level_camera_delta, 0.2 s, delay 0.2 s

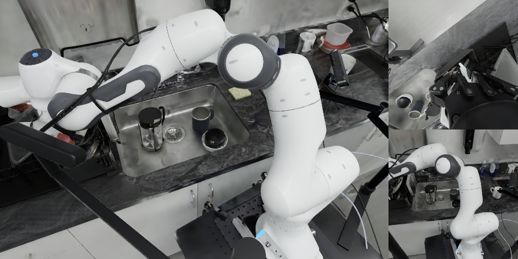R -396 678 504, -9 100 -3, -97 -9 25, 25. Camera 997, 0 75 66, 100 0 0

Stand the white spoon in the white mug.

R503485499500500503475
